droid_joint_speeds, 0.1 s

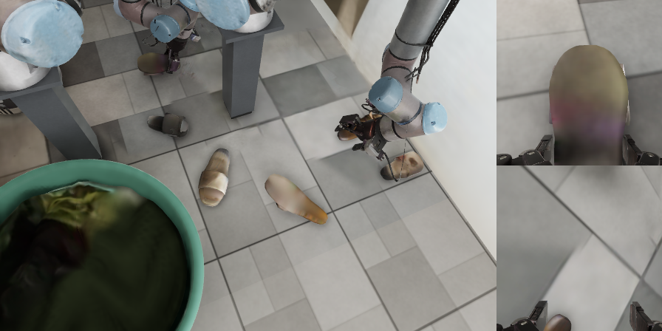R joints 142 -153 -110 -35 101 285, -304 -530 107, 44 24 -87, 70 51 50, 87. L joints -138 -166 -107 -7 110 53, 267 -91 27, 14 34 -93, 97 -22 6, 77. Camera -667 33 1003, 38 -23 -90, -38 -92 7

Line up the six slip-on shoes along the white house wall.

[0.48, -0.10, 0.13, -0.94, -0.34, -0.19, 0.00, 0.00, 0.05, -0.03, -0.01, 0.00, 0.00, 0.59]
